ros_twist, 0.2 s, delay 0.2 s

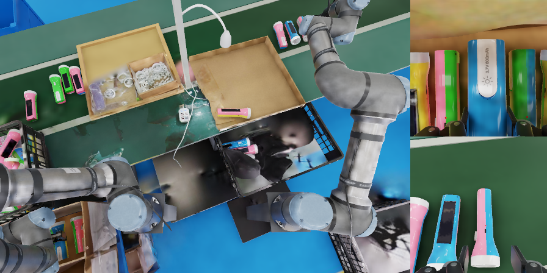R 952 -560 130, 58 2 -82, 12 -99 6, 51. L -111 704 -75, -12 -7 -99, -33 94 -3, 42. Camera -7 39 954, 35 1 -94, -1 -100 -1

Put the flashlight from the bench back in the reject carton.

right_twist: {linear: {x: 0.000, y: 0.000, z: 0.000}, angular: {x: 0.00, y: 0.00, z: 0.00}}
right_gripper: {position: 0.051}
left_twist: {linear: {x: 0.001, y: -0.001, z: -0.021}, angular: {x: 0.00, y: 0.00, z: 0.00}}
left_gripper: {position: 0.001}
